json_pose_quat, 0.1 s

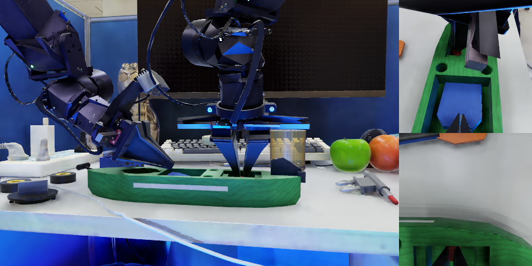R 390 -74 36, 30 -6 -95, -18 -98 0, 5. L 398 32 53, -9 -86 -51, -100 10 1, 0. Camera -33 -16 111, 100 0 -4, 0 -100 0
{"right": {"position": [0.390, -0.074, 0.036], "rotation": [0.014, 0.984, -0.089, 0.155], "gripper": 0.005}, "left": {"position": [0.398, 0.032, 0.053], "rotation": [0.368, 0.585, -0.643, 0.331], "gripper": 0.000}}

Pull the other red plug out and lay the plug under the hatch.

{"right": {"position": [0.391, -0.074, 0.034], "rotation": [0.014, 0.984, -0.091, 0.154], "gripper": 0.000}, "left": {"position": [0.398, 0.032, 0.049], "rotation": [0.368, 0.585, -0.643, 0.330]}}
